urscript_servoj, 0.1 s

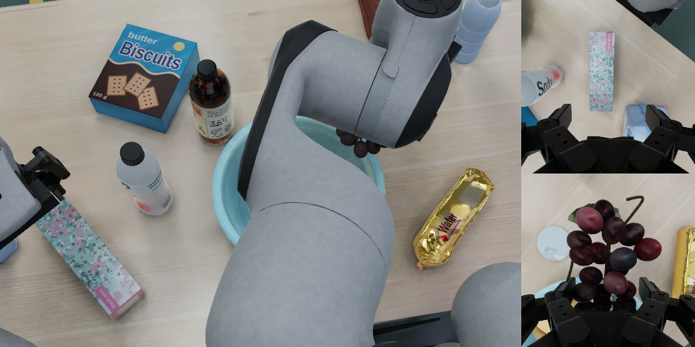R joints -60 -52 79 -153 61 124 -31, 391 -172 146, 7 -6 -100, -69 -72 -1, 73. L joints -40 -80 51 -166 50 91 68, 252 316 233, 0 0 -100, -61 79 0, 85. Camera 1 45 944, 37 -3 -93, -9 -100 0
servoj([-1.0528, -0.9134, 1.3854, -2.6715, 1.0665, 2.1667, -0.5325]) # right
rq_move(37) # right
servoj([-0.6940, -1.3969, 0.8827, -2.9052, 0.8667, 1.5961, 1.1908]) # left
rq_move(1) # left

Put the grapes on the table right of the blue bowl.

servoj([-1.1652, -0.8640, 1.4034, -2.6512, 1.0402, 2.1939, -0.6048]) # right
rq_move(156) # right
